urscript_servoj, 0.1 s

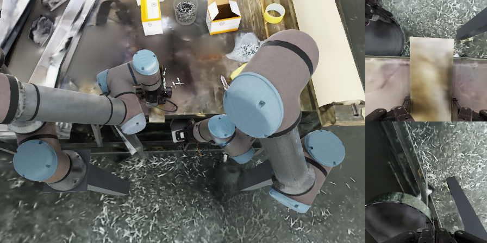R joints 140 -56 150 -211 -79 -18, 130 2 -48, 15 48 -87, -95 31 0, 4. L joints 20 -78 132 -144 -87 -69, 284 94 13, 6 0 -100, 0 100 0, 62. Camera -162 -14 951, 34 0 -94, -4 -100 -2
servoj([2.4425, -0.9830, 2.6132, -3.6840, -1.3807, -0.3220]) # right
rq_move(242) # right
servoj([0.3509, -1.3698, 2.2998, -2.5126, -1.5225, -1.2098]) # left
rq_move(75) # left

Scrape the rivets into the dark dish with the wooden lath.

servoj([2.4240, -0.9852, 2.6077, -3.6725, -1.3712, -0.3401]) # right
rq_move(254) # right
servoj([0.3202, -1.2993, 2.1981, -2.4777, -1.5303, -1.2402]) # left
rq_move(193) # left
